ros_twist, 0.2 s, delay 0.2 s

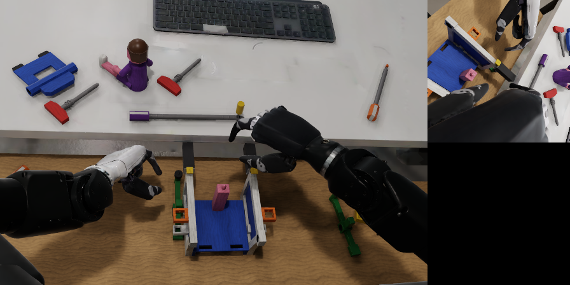R 451 52 75, 8 63 -77, 67 54 51, 29, tips -22 90 167, -23 140 175, -27 102 120, -46 104 116, -64 103 111. L 441 177 -28, 2 -66 -75, 100 8 -4, 29, tips -6 90 165, -5 140 175, 7 99 121, 26 105 118, 44 109 116. Camera 8 192 713, 57 -13 -81, -2 -99 14

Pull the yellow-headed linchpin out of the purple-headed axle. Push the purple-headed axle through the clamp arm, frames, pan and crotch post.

right_twist: {linear: {x: 0.093, y: -0.026, z: 0.004}, angular: {x: -0.25, y: 0.47, z: -0.11}}
right_gripper: {position: 0.036}
right_thumb: {thumb_x: 0.000, thumb_y: 0.000, thumb_z: 0.000}
right_index: {index_x: 0.000, index_y: 0.000, index_z: 0.000}
right_middle: {middle_x: 0.000, middle_y: 0.000, middle_z: 0.000}
right_ring: {ring_x: 0.000, ring_y: 0.000, ring_z: 0.000}
right_little: {little_x: 0.000, little_y: 0.000, little_z: 0.000}
left_twist: {linear: {x: 0.075, y: 0.037, z: 0.086}, angular: {x: 0.36, y: 0.04, z: 0.01}}
left_gripper: {position: 0.036}
left_thumb: {thumb_x: 0.000, thumb_y: 0.000, thumb_z: 0.000}
left_index: {index_x: 0.000, index_y: 0.000, index_z: 0.000}
left_middle: {middle_x: 0.000, middle_y: 0.000, middle_z: 0.000}
left_ring: {ring_x: 0.000, ring_y: 0.000, ring_z: 0.000}
left_little: {little_x: 0.000, little_y: 0.000, little_z: 0.000}
